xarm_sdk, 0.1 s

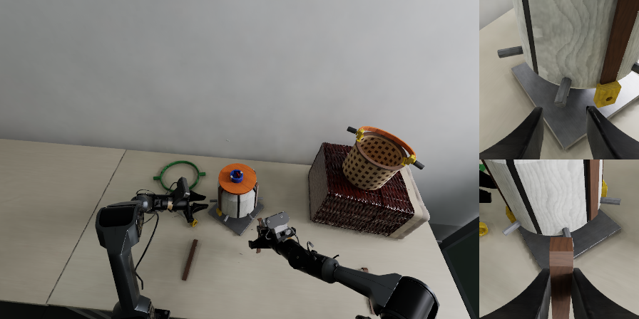R 292 -41 152, 68 44 -59, 43 -89 -16, 15. L 413 185 95, 35 -83 -43, -92 -40 1, 33. Camera -111 36 962, 66 2 -75, 6 -100 3
right.set_servo_cartesian([291.9, -40.7, 151.7, -164.8, -52.1, 13.7])
right.set_gripper_position(127)
left.set_servo_cartesian([413.3, 185.3, 94.9, 179.0, -64.4, -65.7])
left.set_gripper_position(283)

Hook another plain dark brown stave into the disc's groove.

right.set_servo_cartesian([311.7, 1.0, 182.4, -177.5, -66.2, 13.1])
right.set_gripper_position(0)
left.set_servo_cartesian([413.4, 185.3, 94.9, 179.1, -64.4, -65.8])
left.set_gripper_position(286)
